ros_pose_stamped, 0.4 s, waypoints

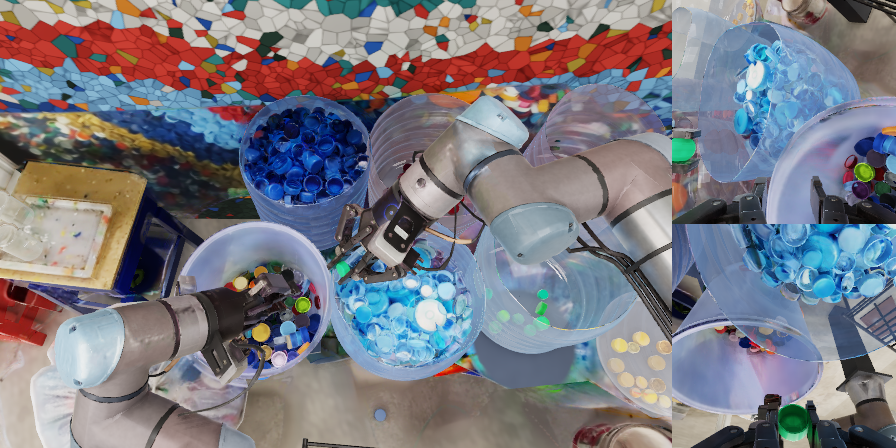R 482 -11 360, -23 67 -71, -95 -32 1, 24. L 475 85 307, 21 -67 -71, -29 65 -70, 39. Camera 299 41 1005, 37 -9 -92, -23 -97 0
right_pose: {position: {x: 0.4817, y: -0.0112, z: 0.3597}, orientation: {x: -0.750, y: 0.540, z: 0.313, w: 0.219}}
right_gripper: {position: 0.0241}
left_pose: {position: {x: 0.4752, y: 0.0847, z: 0.3073}, orientation: {x: -0.177, y: 0.907, z: -0.380, w: 0.042}}
left_gripper: {position: 0.0391}

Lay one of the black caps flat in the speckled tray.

right_pose: {position: {x: 0.4796, y: -0.0655, z: 0.3729}, orientation: {x: -0.807, y: 0.581, z: 0.083, w: 0.059}}
right_gripper: {position: 0.0000}
left_pose: {position: {x: 0.4768, y: 0.0905, z: 0.2502}, orientation: {x: -0.355, y: 0.908, z: -0.217, w: -0.050}}
left_gripper: {position: 0.0393}
